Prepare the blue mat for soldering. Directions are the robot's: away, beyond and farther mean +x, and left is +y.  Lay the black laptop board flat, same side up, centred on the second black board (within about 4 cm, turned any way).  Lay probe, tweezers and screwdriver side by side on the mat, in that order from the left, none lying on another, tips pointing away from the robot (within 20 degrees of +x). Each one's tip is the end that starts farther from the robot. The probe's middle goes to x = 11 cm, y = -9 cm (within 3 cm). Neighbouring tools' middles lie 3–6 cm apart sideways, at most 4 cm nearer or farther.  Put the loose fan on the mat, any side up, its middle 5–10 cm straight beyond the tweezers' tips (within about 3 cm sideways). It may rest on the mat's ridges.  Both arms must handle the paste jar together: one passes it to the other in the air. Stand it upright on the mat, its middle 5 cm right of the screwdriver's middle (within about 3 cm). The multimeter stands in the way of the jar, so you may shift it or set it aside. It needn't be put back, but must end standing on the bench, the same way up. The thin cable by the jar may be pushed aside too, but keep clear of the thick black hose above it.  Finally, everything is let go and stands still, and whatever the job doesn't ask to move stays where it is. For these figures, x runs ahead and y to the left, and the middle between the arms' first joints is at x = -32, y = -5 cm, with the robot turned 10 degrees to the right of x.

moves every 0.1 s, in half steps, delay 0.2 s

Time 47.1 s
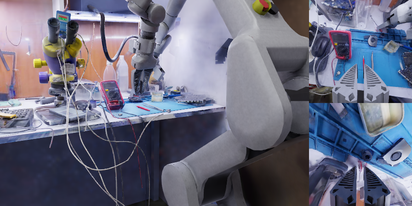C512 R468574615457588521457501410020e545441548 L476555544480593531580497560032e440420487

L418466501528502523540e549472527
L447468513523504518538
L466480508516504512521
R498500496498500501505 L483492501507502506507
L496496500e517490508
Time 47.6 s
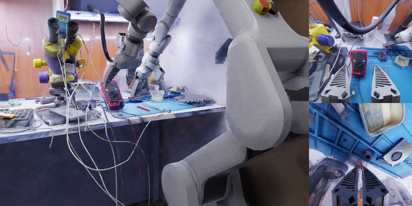C512 R468574615457588521457501410013e545441548 L455548544463577552582500558104e446414489

Le513490505
hold
hold
L497500497
hold
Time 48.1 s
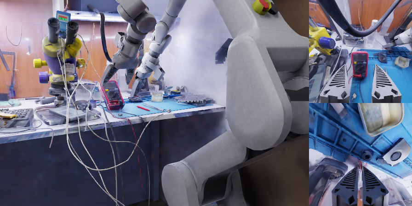C512 R468574615457588521457500410013e545441548 L454547544462576553582501557107e449414490

hold
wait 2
R499484503
R496466506
R508444499
R520432487
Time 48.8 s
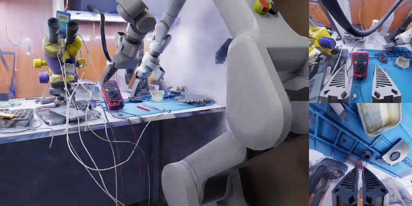C512 R469573615457588521457500410013e545439547 L454547544462576553582501557107e449413490

R537432464498504505500
R551440442494508507500
R563460420489514509500
R563476409484518514500
R569488404480518515500e545440504
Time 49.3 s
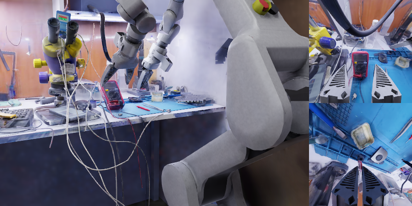C512 R479562604456588518452494412013e545420543 L454547544462576553582501557107e449413490

R569490404480520515500e555450511
R569490404480520515500
R568490402480520515500
R565492399480520515500
R564496397479520516500
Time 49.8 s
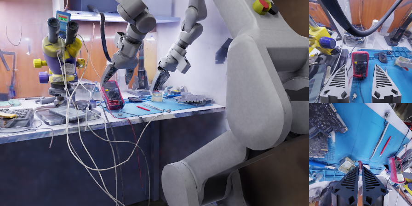C512 R497561578448585510440473425013e554408544 L454547544462576553582501557107e449413490

R548514415483516512500
R537534436490512507500
R517548455495506504500
R503554468
R497542484
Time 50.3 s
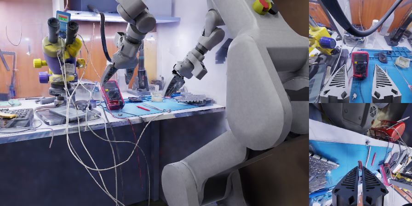C512 R509564557441581506434457438013e563410549 L454547544462576553582501557107e449413490

R496530491
R496514500
R495504502
R495498504
R495498502
